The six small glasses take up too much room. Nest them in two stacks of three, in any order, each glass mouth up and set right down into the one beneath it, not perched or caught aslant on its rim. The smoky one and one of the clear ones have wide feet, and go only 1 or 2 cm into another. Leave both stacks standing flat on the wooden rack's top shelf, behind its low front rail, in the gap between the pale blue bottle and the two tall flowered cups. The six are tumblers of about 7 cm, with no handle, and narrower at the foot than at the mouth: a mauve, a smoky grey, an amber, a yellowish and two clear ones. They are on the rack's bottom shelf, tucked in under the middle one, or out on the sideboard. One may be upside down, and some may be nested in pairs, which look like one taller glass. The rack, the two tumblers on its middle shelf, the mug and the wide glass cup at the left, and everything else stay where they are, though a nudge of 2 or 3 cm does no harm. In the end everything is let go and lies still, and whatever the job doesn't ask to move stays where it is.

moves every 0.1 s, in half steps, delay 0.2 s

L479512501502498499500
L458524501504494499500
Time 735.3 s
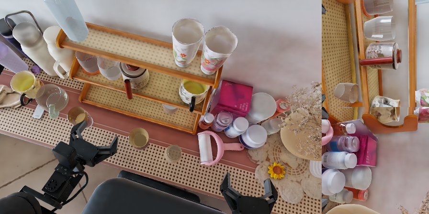C571 R562659256515528595599499484107e533615125 L455661291542529586590500456107e401614169

L425548502506488498492e466498520
L404558504507486496492e455504530
L405568506508490499490
L413560510508490499494
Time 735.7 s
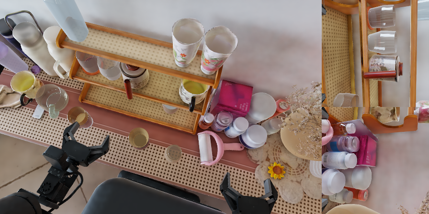C571 R562659256515528595599499484107e533615125 L445666292537524590592499462103e398615171

L432550518508492497495e471528539
L451540523506492498500e465526545
L482524515
L496508506
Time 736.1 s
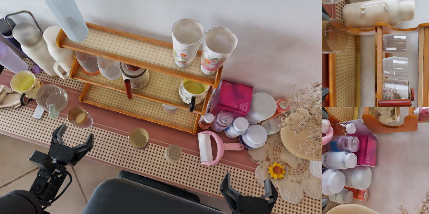C571 R562659256515528595599499484106e533615125 L429677294531518593595500469095e394619176

hold
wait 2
L488512515502500499500
L477526527504498499500
L481536544506496500500
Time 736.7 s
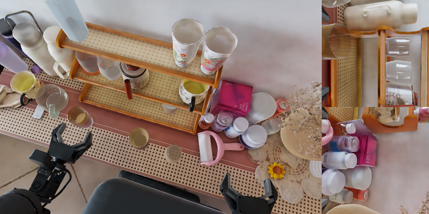C571 R562659256515528595599499484106e533615125 L427679295531518594595499469094e392621180

L490538554506496500500e497552554
L506528551e494542551
L515518544
L511510526502502499460
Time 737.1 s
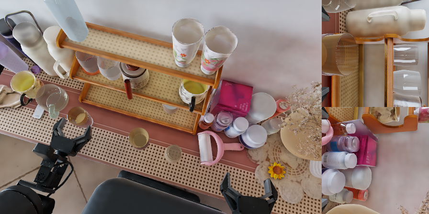C571 R562659256515528595599499484106e533615125 L424686303528515595596500471094e392629187

L504502513502500499460
L501502504500500500466
L501502502500500500483
L502502499500500500483
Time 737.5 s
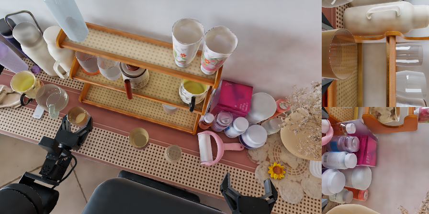C571 R562659256515528595599499484106e533615125 L425688308529513595596500471068e392633191

L502500499498500501483
hold
hold
hold
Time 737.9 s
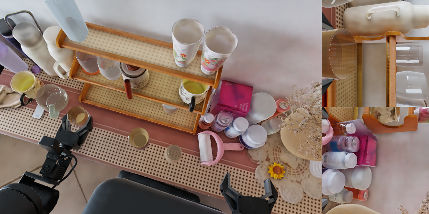C571 R562659256515528595599499484106e533615125 L425688308529514595596500471068e392633191

hold
L507486502
L516470503500498500490
L535438510504494499490
L549418513504492499490
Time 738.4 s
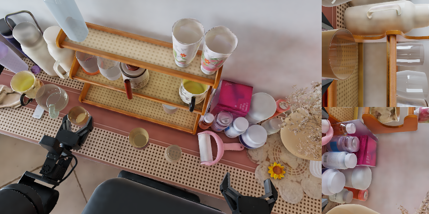C571 R562659256515528595599499484106e533615125 L426687308528515595596500471068e392632190

L559398518503494497490
L563388523
L556376530e476486510
L547374533506502500490
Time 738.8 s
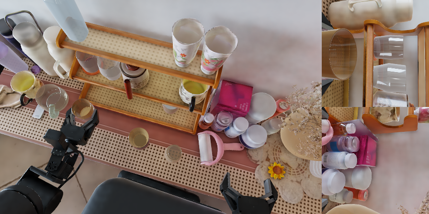C571 R562659256515528595599499484106e533615125 L435672311523516596597500476068e391629188

L539372534506508500490
L533370535506514498490
L521368537506516500490
L516372537506518500490
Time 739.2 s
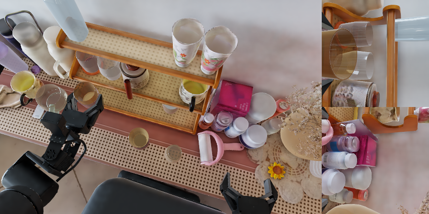C571 R562659256515528595599499484106e533615125 L444651317526516595596499473068e386626192

L514380535509518501490
L514384535509516501490
L520390540507512502490
L526388546509508501490
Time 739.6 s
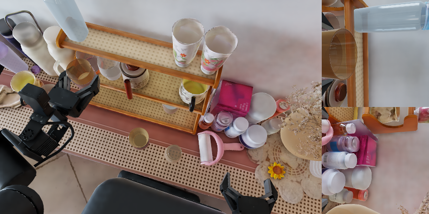C571 R562659256515528595599499484106e533615125 L447630323538516591592498462068e378625202

L534402552509504501490
L540418556509502501490e473482633
L547450565507498502490e480472637
L553472571507496502490
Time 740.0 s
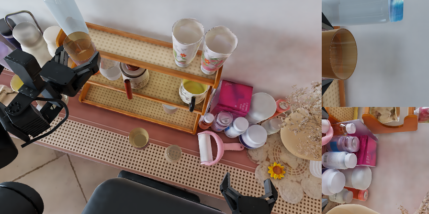C571 R562659256515528595599499484106e533615125 L453613332542516589591499458068e373625223

L552494561504496501490
L542504551
L532512540504498499490
L521512533
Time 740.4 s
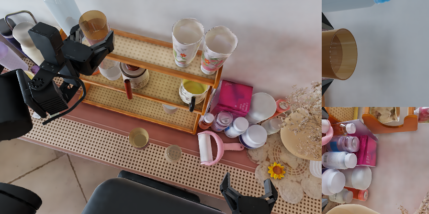C571 R562659256515528595599499484106e533615125 L462612344539515591592501461068e372621245

L515510518
L508510510501498497490
L504504505501498497519
L501498504502498499519
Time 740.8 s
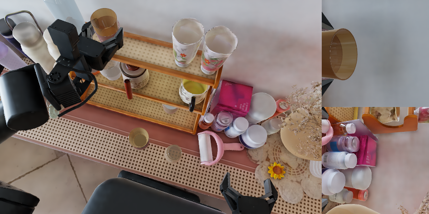C571 R562659256515528595599499484106e533615125 L466616349538514592592501462068e375623251

L499498503502500499516
L499500503500500500505
hold
hold
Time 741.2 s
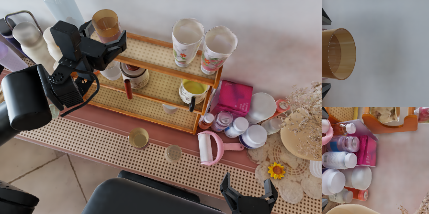C571 R562659256515528595599499484106e533615125 L466616350538513592593501462086e376624251

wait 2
L493504479
L486510458500498500500
L486522433500496500500
L487532418
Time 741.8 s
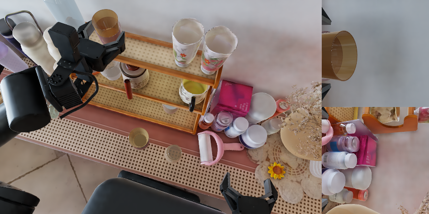C571 R562659256515528595599499484106e533615125 L465616348537513592593501463086e375624249

L505548414494498500500
L516560421494498500500
L535570423494500500500
L546584424490498501500
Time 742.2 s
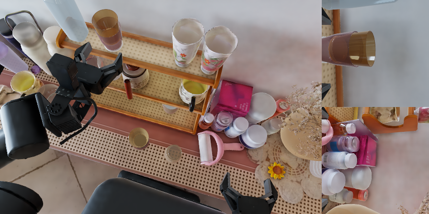C571 R562659256515528595599499484106e533615125 L464622334534513593594501466086e373625237

L556586427487498500500
L559582430487498500500
L560578438486496503500
L563574441486496503500
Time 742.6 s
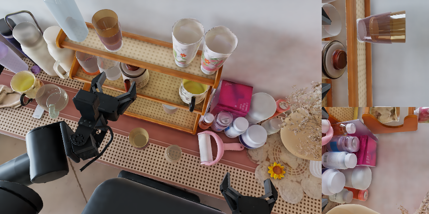C571 R562659256515528595599499484106e533615125 L472638319531518593595501468086e378632230

L567568455485496501500
L568572463484496501500
L568570477485498501500
L571576485486500503500
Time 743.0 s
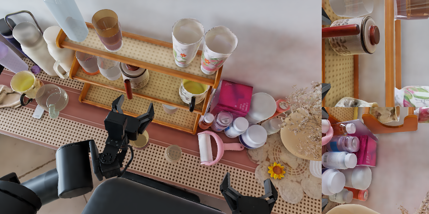C571 R562659256515528595599499484106e533615125 L482652310527527592596501471086e388642226

L572574501486498503500
L575574511486498503500
L561554520490498501500
L547538522492500501500
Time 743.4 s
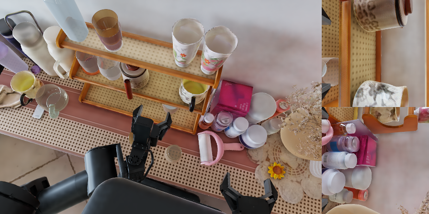C571 R562659256515528595599499484106e533615125 L497669307525538589596501473086e404651224

L525516517
L509502508
hold
hold
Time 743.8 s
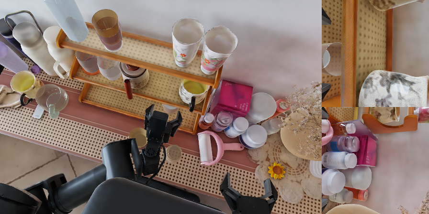C571 R562659256515528595599499484106e533615125 L505676310524543587596500473086e413655227

hold
L513512515496500501500
L524526528
L525532542496500501500
L520538548496502501500
L514528548e513500544
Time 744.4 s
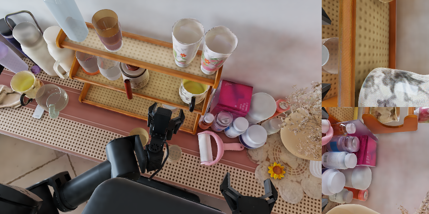C571 R562659256515528595599499484106e533615125 L508680313524545586596500473086e417656229

L509520541500502500500e506498544
L507506527501502502464
L502502512501502502464
L501500504500500500473
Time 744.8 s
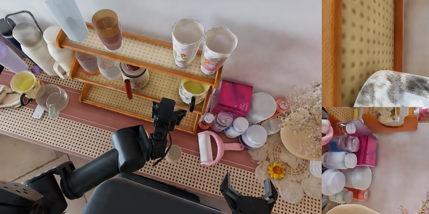C571 R562659256515528595599499484106e533615125 L511686321526547584596500471082e420657236

L499500503500500500484
L498500501500500500484
L498500501500500500484
L499492490502500499490
L499484479
L502468461504506499490
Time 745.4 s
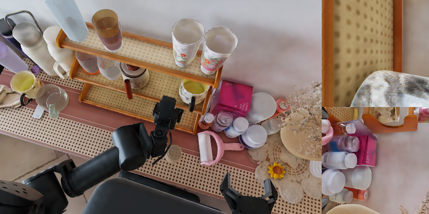C571 R562659256515528595599499484106e533615125 L511686322526547584596500471067e420656237

L501456453506512498490
L494460449504516499490
L487468449500516500490
L478476440500522500490
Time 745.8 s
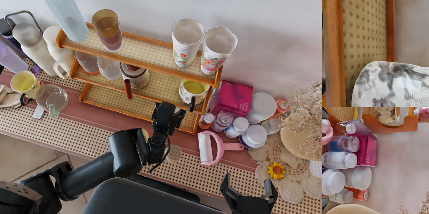C571 R562659256515528595599499484106e533615125 L511679315531545584594500466067e415655235

L473480431499528498490
L467470437498532501490
L468452449500534500490
L464426468502538499490
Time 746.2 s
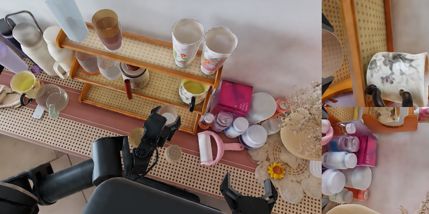C571 R562659256515528595599499484106e533615125 L507675303545545577586500450067e401650235

L461416471501542502490
L452426476505536503490
L449448475504532501490
L440482459499532503490
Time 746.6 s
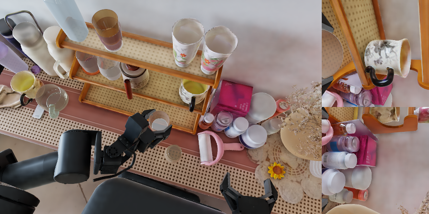C571 R562659256515528595599499484106e533615125 L500661295565545561569499428067e382634242

L429500450500532506490
L437518449498524507490
L451528455496520508490
L472526472496510506490
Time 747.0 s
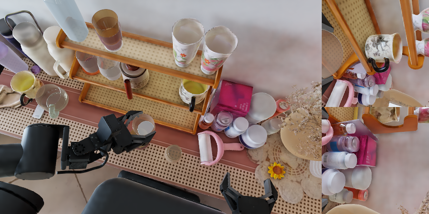C571 R562659256515528595599499484106e533615125 L489655289576544547553500415067e366606250

L489516485497506505490
L498502494
hold
hold
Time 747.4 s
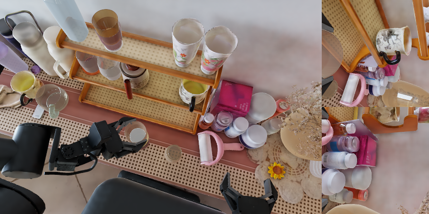C571 R562659256515528595599499484106e533615125 L484658285578547541547500412067e366590259

hold
hold
hold
L500518500498500501508
L501538502
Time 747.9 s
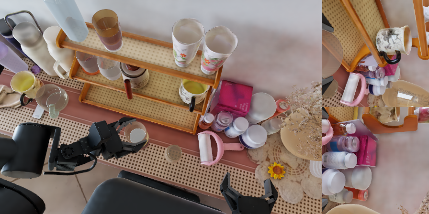C571 R562659256515528595599499484106e533615125 L484658285578547541547500412067e366591259

L499542504
L500536506
L501522504500498500520
L501510504501498502519
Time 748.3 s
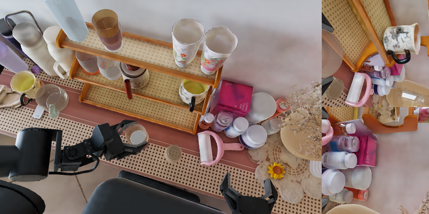C571 R562659256515528595599499484106e533615125 L484665284578548540546499411067e365600251

L501500504501500502514
hold
hold
hold
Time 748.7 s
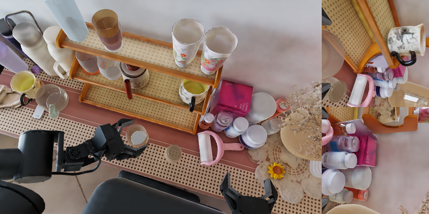C571 R562659256515528595599499484106e533615125 L484668285577549541547499412086e365603247

hold
L484508489503498495500
L466518480506494492500
L456544470504490492500
L463550470503490489500
L481562481506482481500
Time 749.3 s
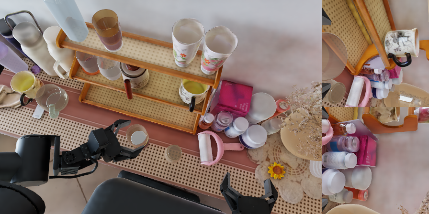C571 R562659256515528595599499484106e533615125 L481668283579542545549501413086e364603245

L496574493515476474500
L514572510514472472500
L527566523515474476500
L531544530513482483505
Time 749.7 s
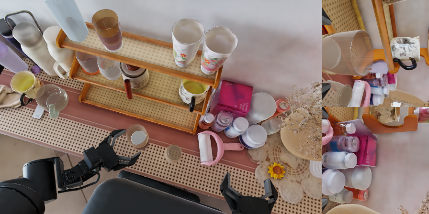C571 R562659256515528595599499484106e533615125 L478679281578526557559501419086e369618227

L530534526507490489505
L519514519504494494463
L509508508501498497461
L503504501500500500470
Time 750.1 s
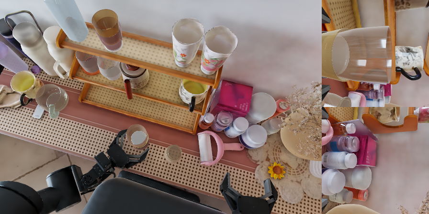C571 R562659256515528595599499484106e533615125 L483687285573513567568500426085e381635217

L500504500500500500485
L500504500498500501485
L500504500498500501485
L499504498e503502491
L499504498
